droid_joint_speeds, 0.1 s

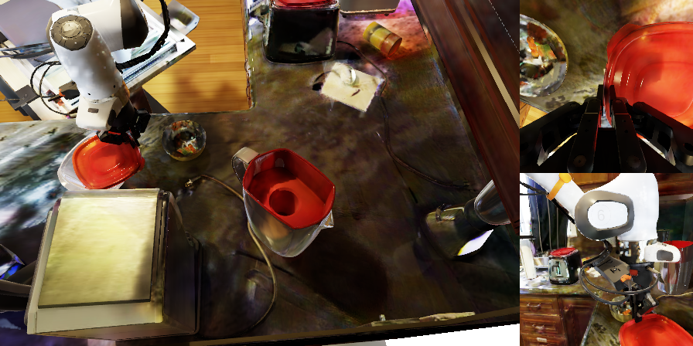R joints -10 -3 -12 -138 0 137 -12, 455 -181 105, 0 0 -100, -17 -99 0, 10. Camera 1012 -315 869, -31 35 -89, 71 70 2

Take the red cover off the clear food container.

[-0.01, -0.22, 0.01, 0.09, -0.07, -0.31, 0.05, 1.00]
